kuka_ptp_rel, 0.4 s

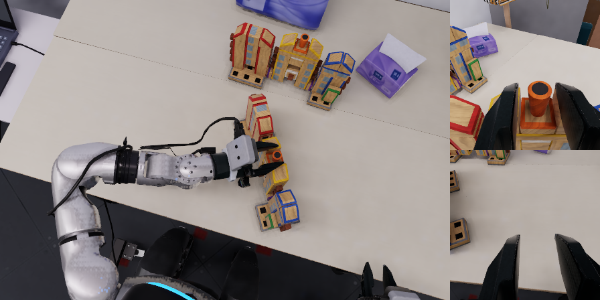R joints 27 -44 -49 -31 47 45 36, 236 -302 143, 87 24 -43, 25 -97 -2, 30. L joints -79 57 -82 -18 -87 -2 15, 347 -33 204, 62 -76 -21, -78 -63 0, 31. Camera 137 -22 857, 26 12 -96, 43 -90 0

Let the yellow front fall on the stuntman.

R: GRIP(31.1)
L: PTP_REL {A1 -0.12, A2 0.10, A3 -0.10, A4 0.32, A5 -0.15, A6 -0.13, A7 -0.57}
L: GRIP(21.1)
